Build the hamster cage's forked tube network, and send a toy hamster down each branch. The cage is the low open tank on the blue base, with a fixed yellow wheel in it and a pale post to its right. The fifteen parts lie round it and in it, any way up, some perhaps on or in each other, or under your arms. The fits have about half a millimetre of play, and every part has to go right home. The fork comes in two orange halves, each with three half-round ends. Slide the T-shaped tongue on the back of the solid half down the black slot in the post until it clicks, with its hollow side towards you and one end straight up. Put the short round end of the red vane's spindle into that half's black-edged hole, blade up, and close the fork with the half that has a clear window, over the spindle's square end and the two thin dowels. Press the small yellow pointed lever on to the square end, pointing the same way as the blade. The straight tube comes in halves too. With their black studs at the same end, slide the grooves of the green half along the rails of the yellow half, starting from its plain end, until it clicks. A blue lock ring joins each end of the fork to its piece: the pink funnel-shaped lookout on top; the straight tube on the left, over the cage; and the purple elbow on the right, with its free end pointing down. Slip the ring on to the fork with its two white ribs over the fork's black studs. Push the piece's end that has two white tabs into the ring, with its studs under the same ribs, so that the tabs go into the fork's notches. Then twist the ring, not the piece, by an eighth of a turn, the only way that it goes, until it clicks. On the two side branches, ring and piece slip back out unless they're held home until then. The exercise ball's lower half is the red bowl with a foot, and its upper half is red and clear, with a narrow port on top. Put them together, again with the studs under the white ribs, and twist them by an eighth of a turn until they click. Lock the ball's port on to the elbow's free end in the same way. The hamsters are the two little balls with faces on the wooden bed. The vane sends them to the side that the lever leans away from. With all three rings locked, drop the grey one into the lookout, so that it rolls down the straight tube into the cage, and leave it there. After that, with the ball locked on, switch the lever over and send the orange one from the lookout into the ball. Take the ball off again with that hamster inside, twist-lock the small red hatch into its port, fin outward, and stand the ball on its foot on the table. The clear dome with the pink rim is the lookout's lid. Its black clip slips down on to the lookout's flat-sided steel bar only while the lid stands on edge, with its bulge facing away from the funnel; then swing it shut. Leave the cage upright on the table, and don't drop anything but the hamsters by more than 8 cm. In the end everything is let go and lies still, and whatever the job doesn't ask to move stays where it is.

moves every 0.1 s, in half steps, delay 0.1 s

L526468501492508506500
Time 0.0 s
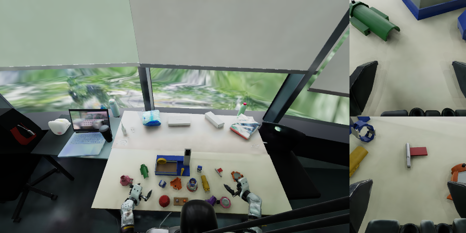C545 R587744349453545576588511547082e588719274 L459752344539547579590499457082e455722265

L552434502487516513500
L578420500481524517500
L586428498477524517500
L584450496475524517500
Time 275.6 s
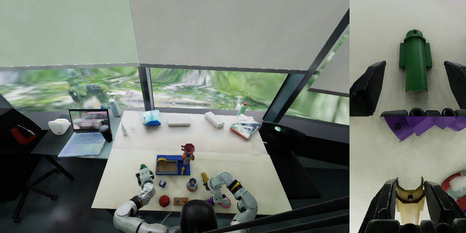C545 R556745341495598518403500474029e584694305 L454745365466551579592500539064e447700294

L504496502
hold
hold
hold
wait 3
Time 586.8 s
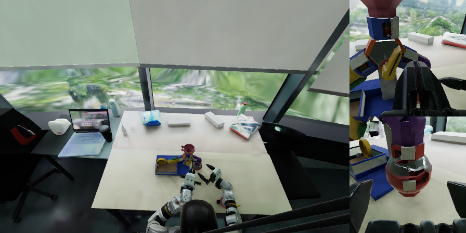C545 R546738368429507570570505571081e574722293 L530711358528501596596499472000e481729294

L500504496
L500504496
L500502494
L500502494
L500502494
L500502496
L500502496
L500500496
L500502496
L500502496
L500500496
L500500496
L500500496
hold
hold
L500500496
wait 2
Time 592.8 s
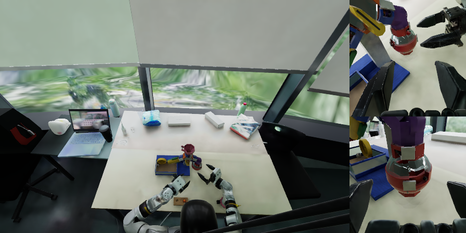C545 R546738368429508570570505571081e574722293 L521724346566535566563521425043e454715292

L489524477487534521500
L487524479489534523500
L485524479489534523500
L483524481489534523500
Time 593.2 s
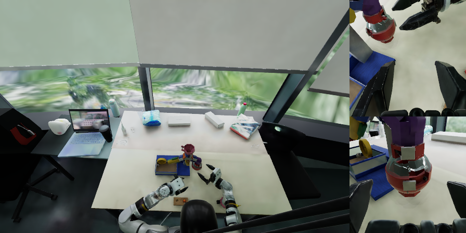C545 R546738368429508570570505571081e574722293 L520729341574550546541520411043e450709293

L483526479489532523500
L483526481489532523500
L483526481489534523500
L481526481489532525500
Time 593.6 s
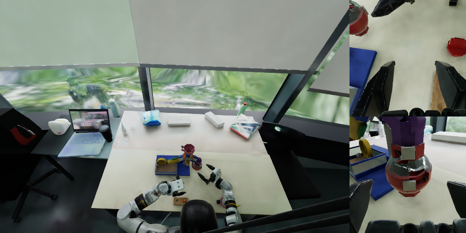C545 R546738368429508570570505571081e574722293 L518734335574562524518517403043e449704296

L479526481489532525500
L479526481489532525500
L484516493495520516500
L486514495497518514500
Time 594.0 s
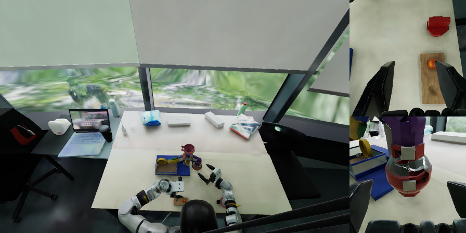C545 R546738368429508570570505571081e574722293 L516738330568573504495510401043e451701299

L488512493495518512500
L488512495495518512500
L490506500498510508500
L492504502500510508500
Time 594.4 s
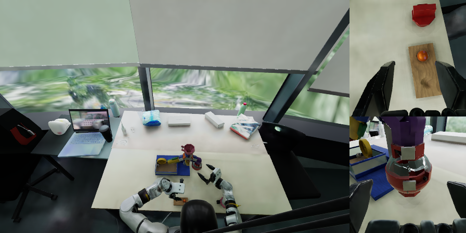C545 R546738368429508570570505571081e574722293 L514741327562578493482505402043e452700302

L492504502498512508500
L492506500498512510500
L490506498498512510500
L490504500498510508500
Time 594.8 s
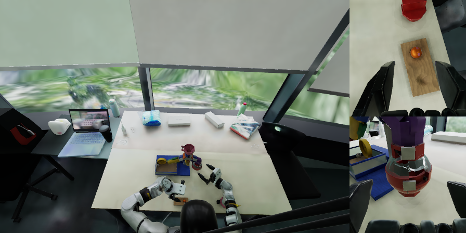C545 R546738368429508570570505571081e574722293 L513743325557581485473501404043e453700303

L492500506500506504500
L496496510
L499494512
L499492512
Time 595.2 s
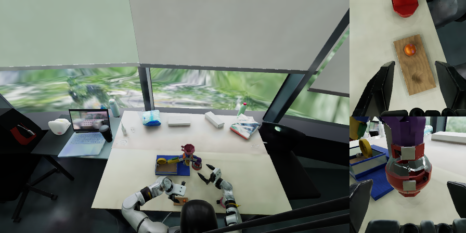C545 R546738368429508570570505571081e574722293 L512744324553582481469499405043e454700304

L499492514
L499492514
L499492514
L499492512
L499492512
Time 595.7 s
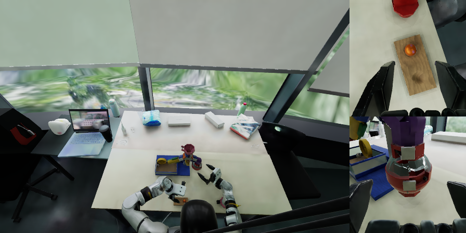C545 R546738368429508570570505571081e574722293 L512744324553582481469499405043e454700304

L499492512
L499492512
L499492512
L499494512
L498496508
L498498506
L498496504
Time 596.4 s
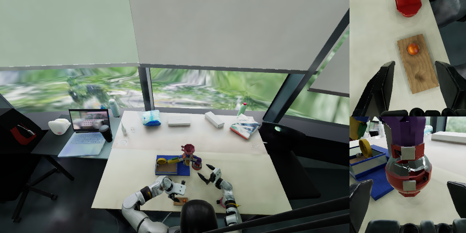C545 R546738368429508570570505571081e574722293 L512744326554583483469500405043e454700304

L498498504
L498498502
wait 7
L510514498500500500489
L518526495502500500489
L520534493502500500494
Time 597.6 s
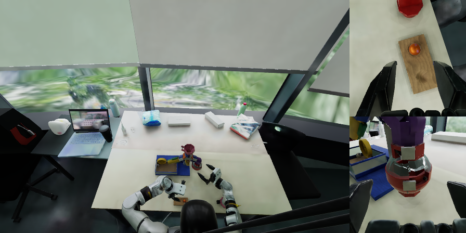C545 R546738368429508570570505571081e574722293 L513744326554582483469501405036e454700304

L512530495
L510524496
L510522498
L510522496
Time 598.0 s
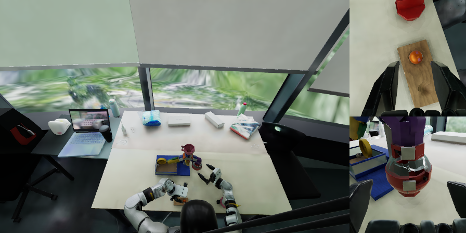C545 R546738368429508570570505571081e574722293 L516748325555582484469502405033e456703305

L508520498
L506520496
L506520496
L504516496
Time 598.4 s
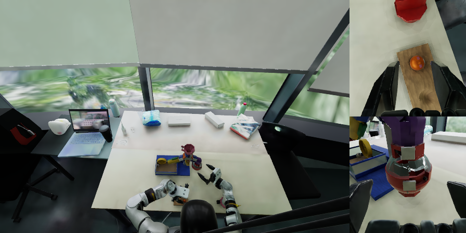C545 R546738368429508570570505571081e574722293 L518751324555582484469502405033e457705305

L502510498
L500506498
L500506498
L500506498
L500506498
L500506498
L500506498
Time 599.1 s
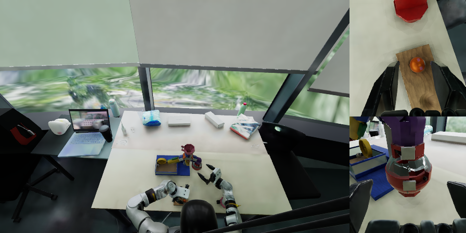C545 R546738368429508570570505571081e574722293 L518752324554582484469502405033e457705305

L500504498
hold
hold
hold
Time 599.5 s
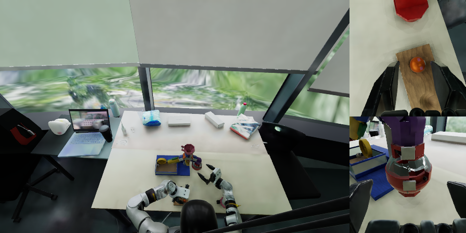C545 R546738368429508570570505571081e574722293 L518752324554583484469501405033e458705305

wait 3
L500500500500500500467
L500500500500500500467
L500500500500500500482
L500500500500500500484
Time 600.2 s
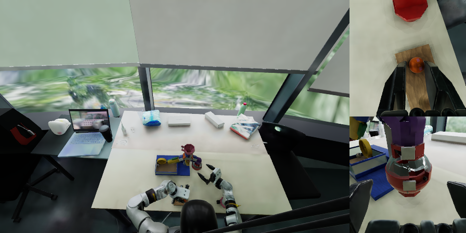C545 R546738368429508570570505571081e574722293 L518753324554583484469501405017e458705305

L500500500500500500484
L500500500500500500484
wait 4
L500464500
L500430500
L502394496500494494490
L504380494499488488490
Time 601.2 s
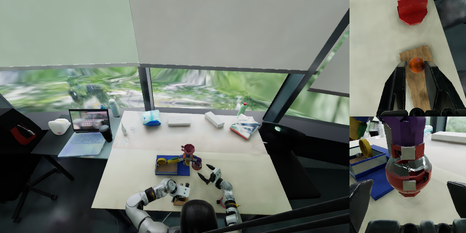C545 R546738368429508570570505571081e574722293 L518746325554583486470503405017e457702306

L506372502499480484490
L509370512499476480490
L507374528499470476490
L506376538499468474490
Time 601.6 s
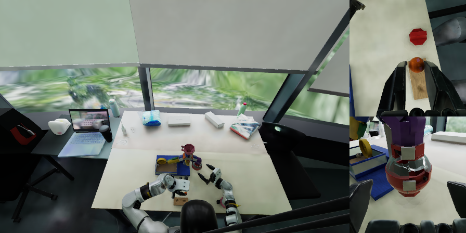C545 R546738368429508570570505571081e574722293 L519724326562578493482506402017e455694307

L506380552499466472490e515476517
L505382564499462472490e521476523
L506392576499462472490
L504400582499462472490
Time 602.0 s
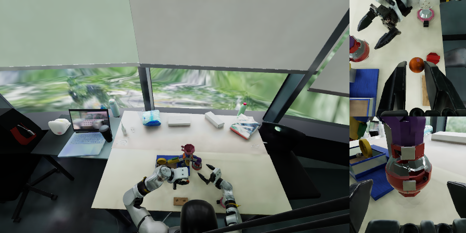C545 R546738368429508570570505571081e574722293 L521703335574567507502508400017e457689310

L504418594499462472490
L503428602499462472490
L501446602499466474490
L498458594501470478490
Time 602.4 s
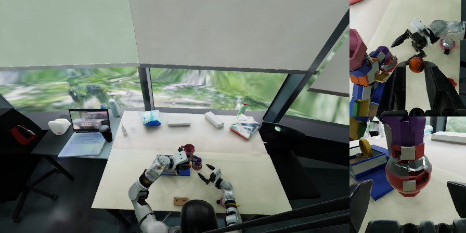C545 R546738368429508570570505571081e574722293 L523690351580555523524505403017e463685314

L498470574503478484490
L499478564503482488490
L501486554504486490490
L500488548504488492490
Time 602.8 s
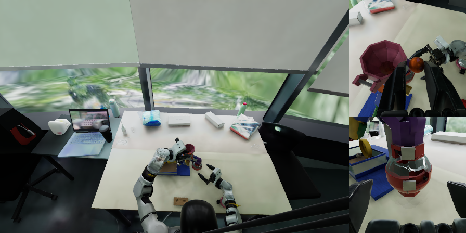C545 R546738368429508570570505571081e574722293 L523686363582547533537501407017e467684317

L500490536504490494490
L499490528504492496490
L501492524504494496490
L501492522504496496490
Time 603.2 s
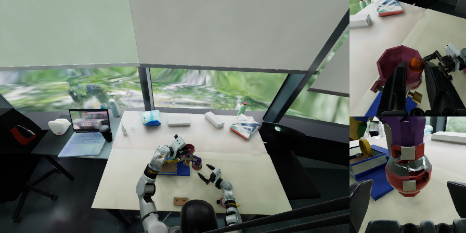C545 R546738368429508570570505571081e574722293 L524686369581544538543500410017e470684318

L501492520
L501492518504496498490
L503492518
L505492516504498498490
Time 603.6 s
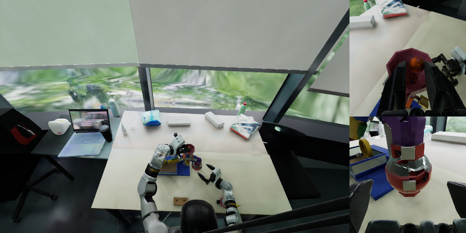C545 R546738368429508570570505571081e574722293 L524686373581543540545499411017e471684318

L503490512
L502490504
L502490500
L502490498
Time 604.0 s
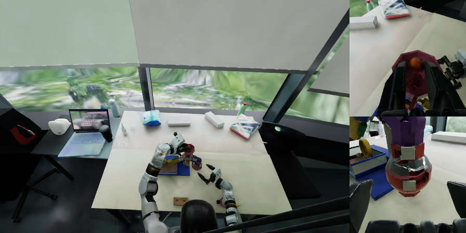C545 R546738368429508570570505571081e574722293 L524686375581542542546499411017e473684319

L502490498
L504490498
L502490498
L502490498
L502490500
L502490498
L502490498
L502490500
L502490500
L502490500
L502490498
L504490498
L504488498
L504488498
L504488498
L504490498
L504490498
L504488498
L504488498
L504490498
L504490498
L504490498
L504488498
L504484498
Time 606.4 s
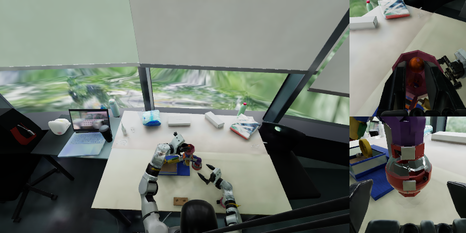C545 R546738368429508570570505571081e574722293 L524686375581542542546499411017e473683319

L504484498
L502488500
L502492500
L500500500
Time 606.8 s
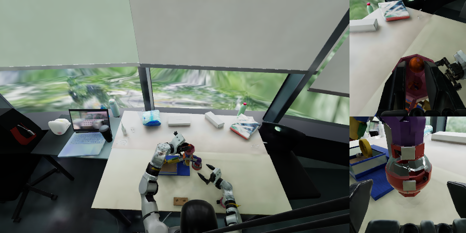C545 R546738368429508570570505571081e574722293 L524685375581541542546500411017e473683319

L500504500
hold
hold
L500494498
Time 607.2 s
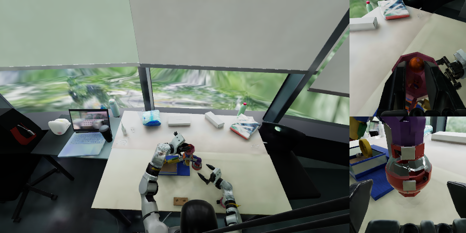C545 R546738368429508570570505571081e574722293 L524686375581542541546499411017e473683319

L500496498
L500496498
hold
L498496502
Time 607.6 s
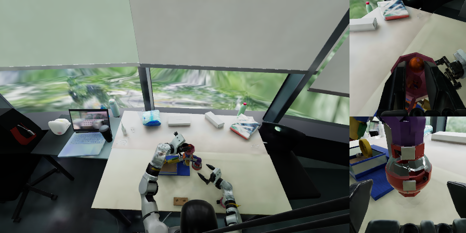C545 R546738368429508570570505571081e574722293 L524685375581542541545500411017e473683319

hold
hold
hold
hold
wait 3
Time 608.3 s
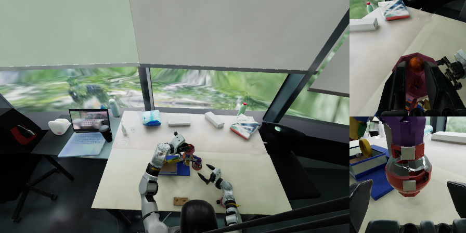C545 R546738368429508570570505571081e574722293 L524685375581541542546500411017e473683319

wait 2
L500500498500500500518
L500500500500500500518
L502500500500500500513
hold
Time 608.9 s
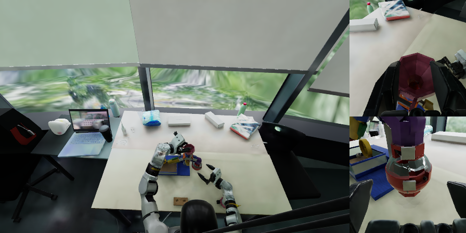C545 R546738368429508570570505571081e574722293 L524685375581541542546500411032e473683319

hold
hold
hold
hold
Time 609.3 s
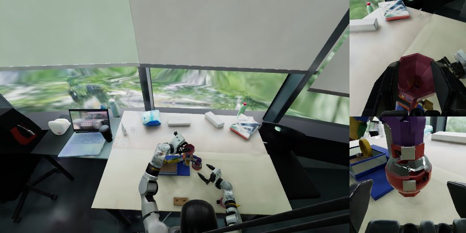C545 R546738368429508570570505571081e574722293 L524685375581541542546500411033e473683319

hold
L481488489
L463474480
L453464470
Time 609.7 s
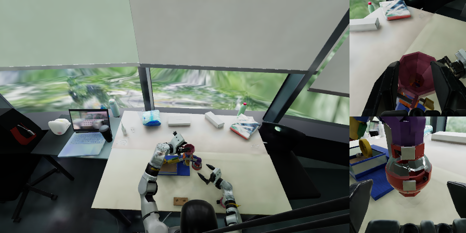C545 R546738368429508570570505571081e574722293 L521684374580542543547501412033e471682318

L456464466
L475476475
L493490486
L502498494
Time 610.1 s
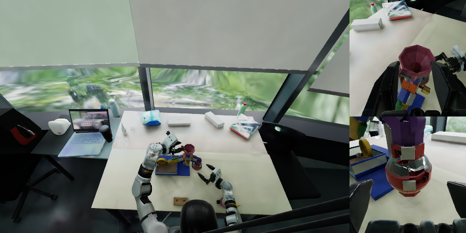C545 R546738368429508570570505571081e574722293 L514679371580542543547501412033e466680316

hold
hold
hold
hold
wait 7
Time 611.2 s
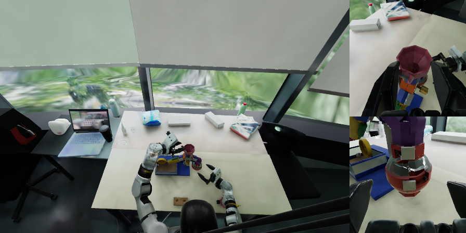C545 R546738368429508570570505571081e575722293 L515678370581541542546501411033e466680316

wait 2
R500498500e500500500
R500492498498496498500e504498498
R502484496496492496500e510496498
R506476492494488492500e516492497
R510468490494486490500e520490497
R511462485493486486500e522488495
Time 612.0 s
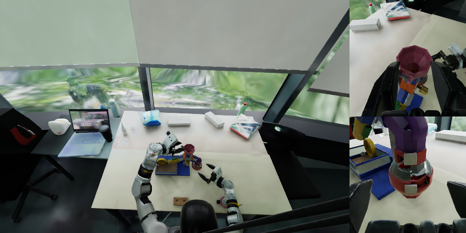C545 R546736367425511565566505575081e576721293 L515678370581541542546501411033e466680316

R515458481491486484500e522486495
R521456477491488482500e524486495
R527458473489490480500e524484493
R529456473489494480500e524484493
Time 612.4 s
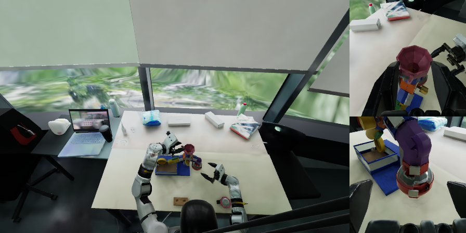C545 R549728363421522558559502580081e580719292 L515678370581541542546501411033e466680316

R531460471489496480500e522486493
R529464473491500484500e518486493
R527468477493502486500e516488493
R523474481496504490500e512490495
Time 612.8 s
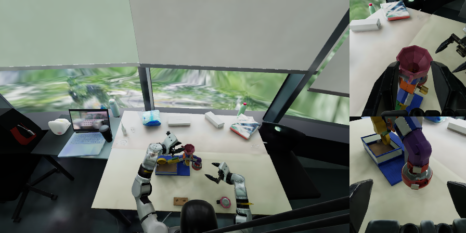C545 R553722359423534553557500582081e584716291 L515678370581541542546501411033e466680316

R517484487496504492500e508494496
R512492493e504496498
R510498498
R508498500
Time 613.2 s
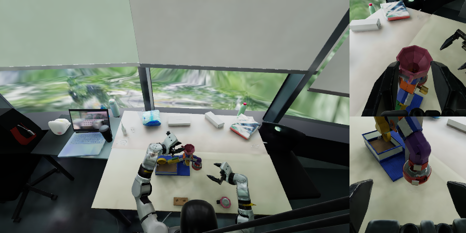C545 R555719356424538553557499582081e585715291 L515678370581541542546501411033e466680316

R508498500
R508498502
R506500502
R506500502
R506500502
R506500502
R506498502
R506498500
R506498500
R506498500
R504500500
R504500500
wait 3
R491522516
R478544533
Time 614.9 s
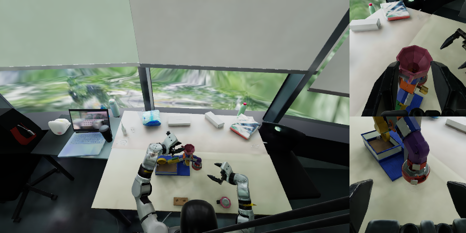C545 R555719357425538554558499582081e585715291 L515678370581541542546500411033e466680316

R470558543
R476548533
R479540529
R477534525
